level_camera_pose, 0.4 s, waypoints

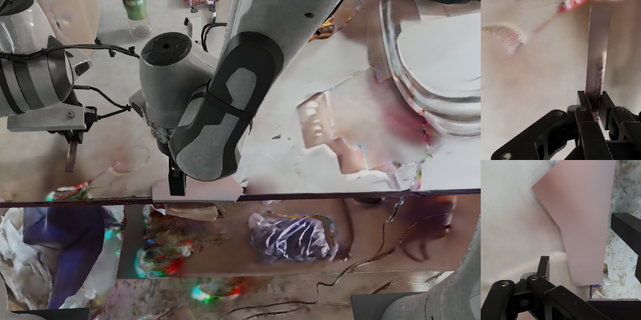R -98 762 453, -3 100 1, 0 1 -100, 88. L -343 789 559, 0 100 -2, -100 0 -8, 17. Camera 833, 2 84 54, 100 -3 0
R475690363497600501500501400088 L414697390500600498400500492017

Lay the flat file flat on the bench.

R475693363500600499500499400089 L415697391501600500400501494000
